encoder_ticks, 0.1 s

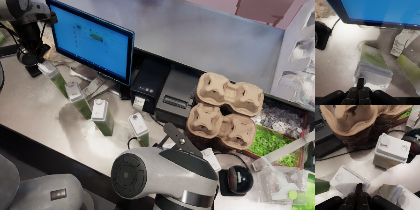R joints 110 -19 -46 -146 -45 124 118, 264 43 220, 36 -15 -92, -41 -91 -1, 0. L joints 38 12 0 -114 7 116 33, 416 663 219, -20 -1 -98, 1 -100 1, 0. Camera 105 27 906, 41 18 -89, 41 -91 0
3297,1837,1528,385,1531,3464,3393,0,2475,2182,2049,756,2131,3363,2425,0

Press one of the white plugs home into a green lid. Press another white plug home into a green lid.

3306,1858,1521,397,1551,3463,3383,0,2475,2175,2050,741,2134,3378,2426,0
